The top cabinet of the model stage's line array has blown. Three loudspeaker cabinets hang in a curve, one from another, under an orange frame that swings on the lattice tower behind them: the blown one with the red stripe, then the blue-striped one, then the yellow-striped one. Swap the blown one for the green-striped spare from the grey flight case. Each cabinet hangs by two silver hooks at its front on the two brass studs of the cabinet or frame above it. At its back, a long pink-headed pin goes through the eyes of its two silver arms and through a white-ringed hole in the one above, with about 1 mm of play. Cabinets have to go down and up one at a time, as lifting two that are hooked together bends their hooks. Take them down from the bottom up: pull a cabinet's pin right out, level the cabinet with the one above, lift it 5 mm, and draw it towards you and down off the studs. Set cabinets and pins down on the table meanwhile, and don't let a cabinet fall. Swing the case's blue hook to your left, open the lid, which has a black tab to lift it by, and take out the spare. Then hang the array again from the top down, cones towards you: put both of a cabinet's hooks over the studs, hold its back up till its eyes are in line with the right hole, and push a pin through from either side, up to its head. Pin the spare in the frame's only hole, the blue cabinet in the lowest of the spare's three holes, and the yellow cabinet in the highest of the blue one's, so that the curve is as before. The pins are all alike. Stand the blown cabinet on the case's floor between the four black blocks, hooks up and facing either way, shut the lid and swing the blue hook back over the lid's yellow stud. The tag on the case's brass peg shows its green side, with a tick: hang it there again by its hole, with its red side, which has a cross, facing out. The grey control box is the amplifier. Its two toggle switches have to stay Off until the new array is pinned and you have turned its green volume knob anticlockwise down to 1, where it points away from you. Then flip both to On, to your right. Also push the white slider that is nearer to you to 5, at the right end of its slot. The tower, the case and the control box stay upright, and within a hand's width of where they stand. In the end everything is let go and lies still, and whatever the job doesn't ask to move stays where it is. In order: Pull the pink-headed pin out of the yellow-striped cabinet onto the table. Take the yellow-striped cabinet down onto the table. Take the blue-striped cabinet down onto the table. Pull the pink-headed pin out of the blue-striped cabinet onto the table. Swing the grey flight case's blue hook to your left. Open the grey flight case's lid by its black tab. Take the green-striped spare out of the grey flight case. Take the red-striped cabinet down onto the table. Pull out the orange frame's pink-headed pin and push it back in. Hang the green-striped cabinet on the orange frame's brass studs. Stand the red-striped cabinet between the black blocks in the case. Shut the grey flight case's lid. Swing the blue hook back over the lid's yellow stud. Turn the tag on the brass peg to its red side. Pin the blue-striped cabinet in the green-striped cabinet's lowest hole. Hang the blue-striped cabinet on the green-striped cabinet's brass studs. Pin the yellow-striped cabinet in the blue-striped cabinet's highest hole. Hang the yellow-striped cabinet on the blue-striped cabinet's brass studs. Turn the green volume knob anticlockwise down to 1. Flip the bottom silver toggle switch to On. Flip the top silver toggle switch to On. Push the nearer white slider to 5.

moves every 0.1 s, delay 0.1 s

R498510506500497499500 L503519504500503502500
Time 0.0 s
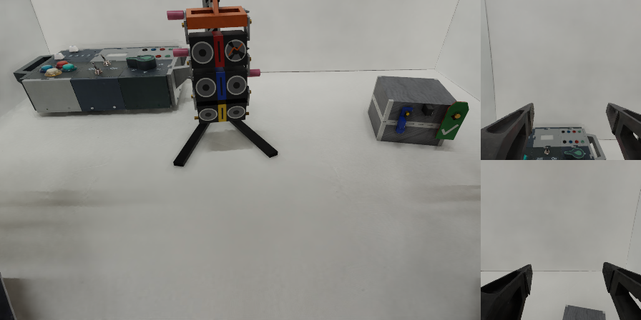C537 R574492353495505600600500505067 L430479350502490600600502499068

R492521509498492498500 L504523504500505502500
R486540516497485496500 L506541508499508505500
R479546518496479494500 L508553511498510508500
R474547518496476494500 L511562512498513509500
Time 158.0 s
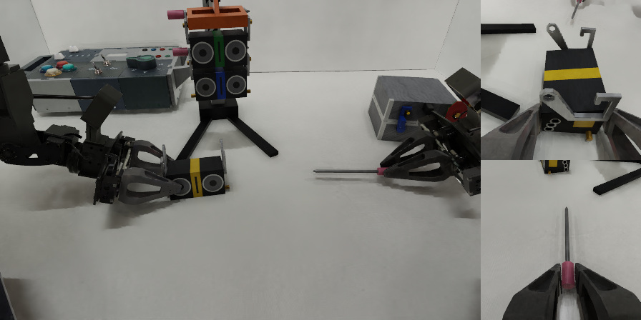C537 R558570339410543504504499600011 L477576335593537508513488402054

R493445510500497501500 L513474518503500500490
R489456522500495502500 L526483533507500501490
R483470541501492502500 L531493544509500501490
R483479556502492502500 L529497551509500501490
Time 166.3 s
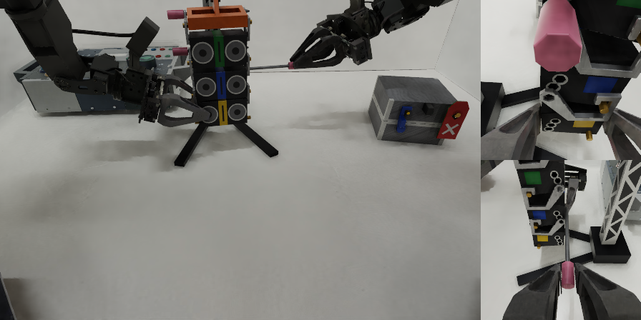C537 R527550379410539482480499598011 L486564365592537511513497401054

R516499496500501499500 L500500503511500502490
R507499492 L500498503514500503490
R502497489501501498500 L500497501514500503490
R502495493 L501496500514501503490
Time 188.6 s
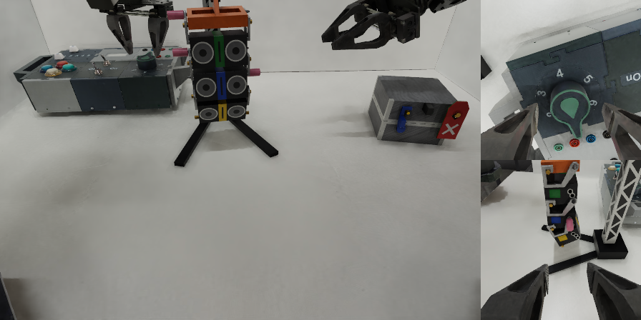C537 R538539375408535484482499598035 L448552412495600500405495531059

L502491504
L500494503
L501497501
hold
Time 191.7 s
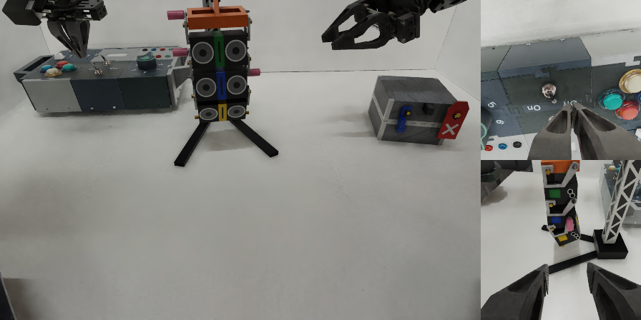C537 R538539375408535484482499598035 L418550404496599517401493513000

hold
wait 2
L500508500500501499500
L500516500499501498500
L500513499
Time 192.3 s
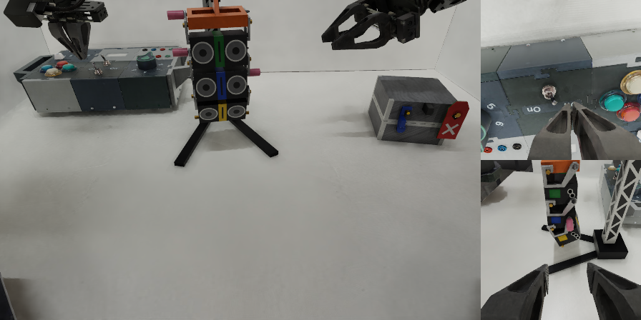C537 R538539375408535484482499598035 L418553404496599516401494514000

L499507498
L503503499
L508502499
L512501499
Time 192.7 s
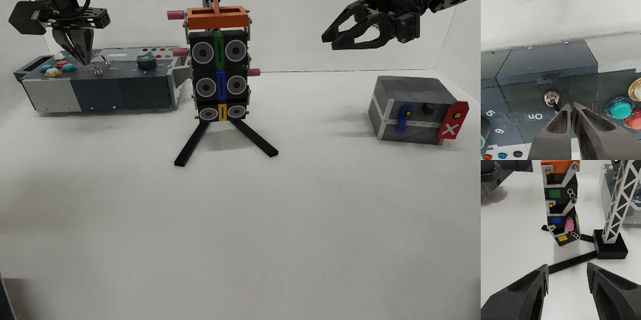C537 R538539375408535484482499598035 L419554404497599516401495514000

L516501500
L511501499
L508501499
L505501499
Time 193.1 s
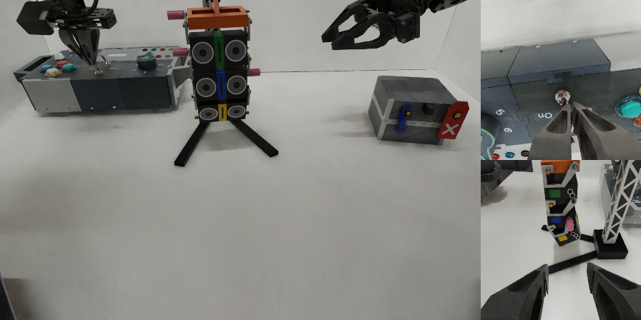C537 R538539375408535484482499598035 L422554404497599516401495515000

hold
hold
hold
L495493503500500498500
L488486508499501497500
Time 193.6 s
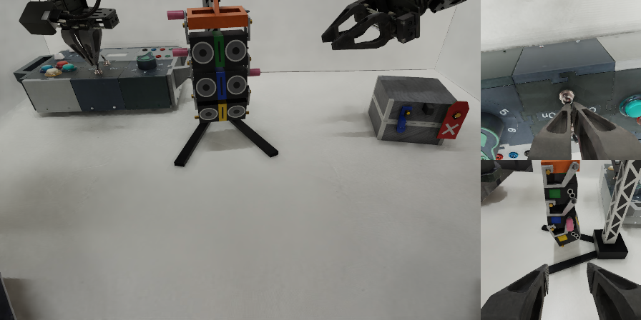C537 R538539375408535484482499598035 L423554404498599515401495514000

L485488526
L481494540
L484503536
L488508526
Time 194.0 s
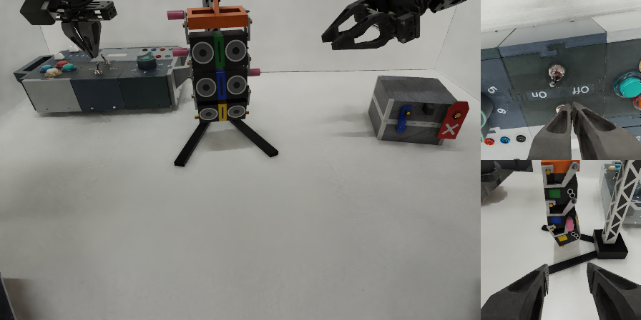C537 R538539375408535484482499598035 L419554414500599514401498515000

L491505514
L493499507
L499495504
L504495504
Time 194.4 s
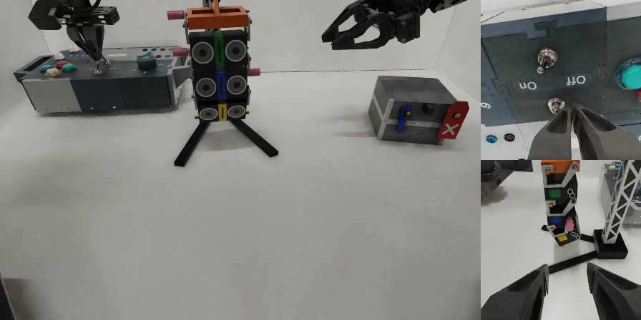C537 R538539375408535484482499598035 L419556417500599514401498515000

L509494504
L513495504
L512495504
L511495504
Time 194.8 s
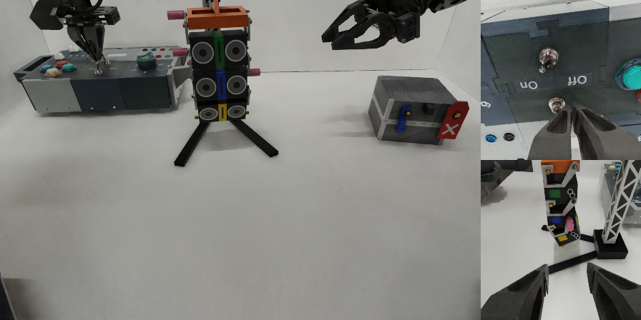C537 R538539375408535484482499598035 L420556417500599514401498514000

L509495503
L503495503
L503495503
L503496502
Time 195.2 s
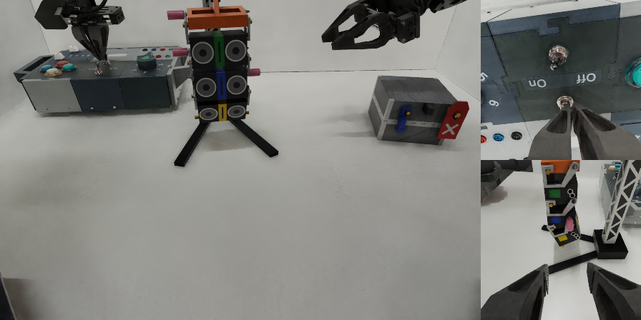C537 R538539375408535484482499598035 L421556417500599514401498515000

L502496501
L502497501
L502497501
L502497501
L501498500
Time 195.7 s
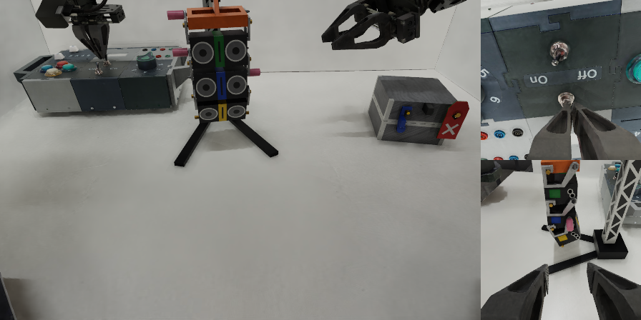C537 R538539375408535484482499598035 L422555418500599515401498515000

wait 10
L492491502503499501514
L484482503505499502506
L461485508510499502513
L440493513514498502509
L420501515516496501522
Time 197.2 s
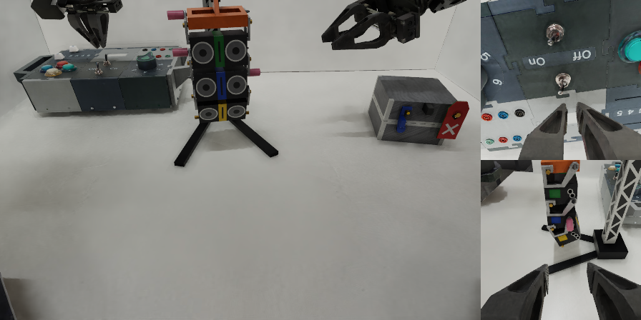C537 R538539375408535484482499598035 L418549422499597526402494518015

L411502514516495501516
L425508508510495501510
L441516504505496500500
L463517500
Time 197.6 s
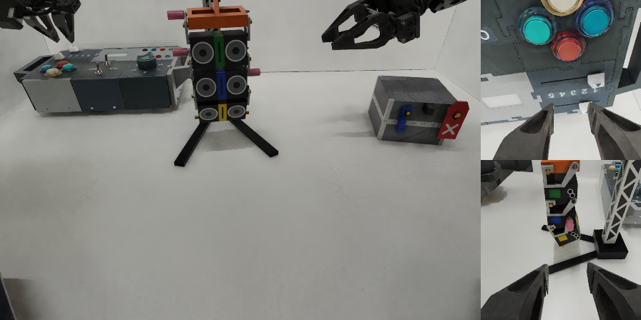C537 R538539375408535484482499598035 L395548426498591540401491514031

L478514498
L484511497
L484510497
L484510497
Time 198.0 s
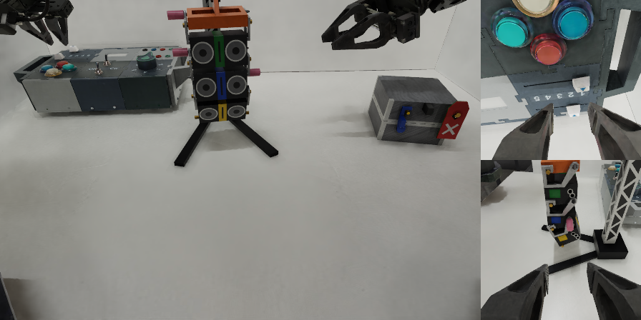C537 R538539375408535484482499598035 L394549427498591541401492514031

L484511496
L486509496
L490505497
L495502498
